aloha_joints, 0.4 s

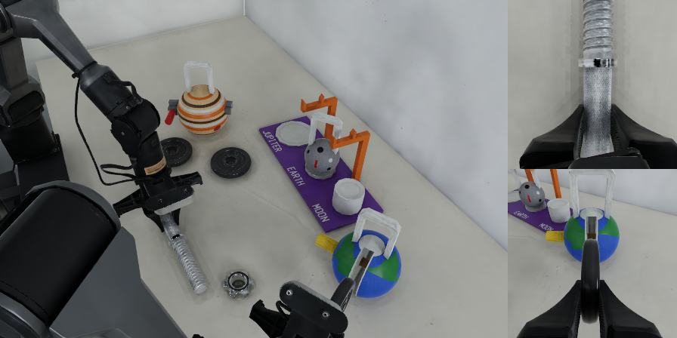R joints -45 101 -34 -91 -59 34, 330 -365 114, 76 42 -49, 48 -88 -1, 15. L joints -58 114 -65 -6 37 36, 194 -29 24, 2 -17 -99, -100 -3 -2, 24. Camera 126 -558 669, 31 64 -71, 89 -45 -1
[-1.017, 1.985, -1.130, -0.106, 0.638, 0.632, 0.24, -0.782, 1.755, -0.588, -1.582, -1.025, 0.586, 0.15]

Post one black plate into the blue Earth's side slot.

[-1.012, 1.996, -1.113, -0.123, 0.626, 0.646, 0.00, -0.782, 1.755, -0.588, -1.582, -1.025, 0.586, 0.00]
